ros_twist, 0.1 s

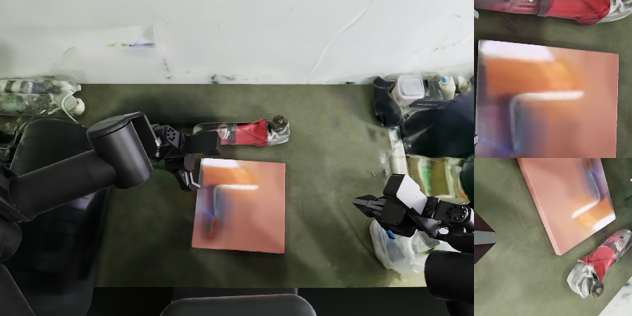R 295 -293 172, 34 48 -80, 86 -51 6, 0. L 409 96 92, -1 -38 -93, -100 3 0, 106. Camera 153 0 859, 35 0 -94, 0 -100 1

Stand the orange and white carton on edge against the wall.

right_twist: {linear: {x: 0.036, y: 0.131, z: -0.124}, angular: {x: -0.25, y: 0.15, z: 0.62}}
right_gripper: {position: 0.000}
left_twist: {linear: {x: -0.146, y: 0.136, z: -0.039}, angular: {x: -0.01, y: 0.02, z: -0.03}}
left_gripper: {position: 0.107}
